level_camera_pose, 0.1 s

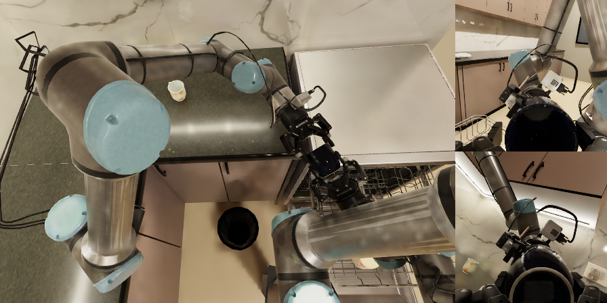R 224 632 278, -50 -29 81, 81 -48 33, 74. L 218 626 290, 51 28 -81, -83 -8 -55, 88. Camera 1662, -6 89 44, 100 7 0
R556658320450471581581452533074 L554656322551528419417492445088

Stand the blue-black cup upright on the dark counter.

R556658320449471581581452533034 L554657322551528418417491445088
